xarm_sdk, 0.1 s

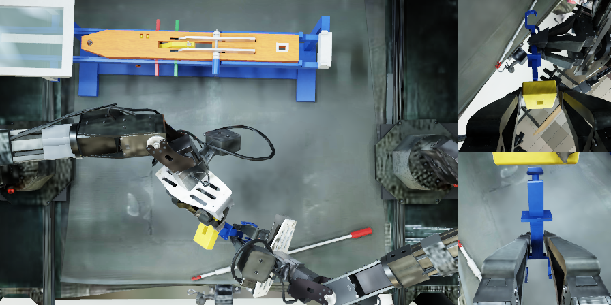R -138 -26 161, 33 71 -62, 92 -38 4, 13. L -102 21 232, -65 -33 -69, -32 -70 64, 37. Camera 10 -13 839, 2 0 -100, 0 -100 0
right.set_servo_cartesian([-138.1, -25.6, 161.0, 175.9, -51.5, 70.6])
right.set_gripper_position(176)
left.set_servo_cartesian([-101.6, 20.6, 231.8, 137.1, 20.3, -42.6])
left.set_gripper_position(518)

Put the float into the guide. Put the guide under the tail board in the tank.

right.set_servo_cartesian([-138.0, -25.6, 161.1, 175.8, -51.5, 70.6])
right.set_gripper_position(0)
left.set_servo_cartesian([-101.7, 22.5, 228.6, 137.4, 20.7, -42.4])
left.set_gripper_position(0)
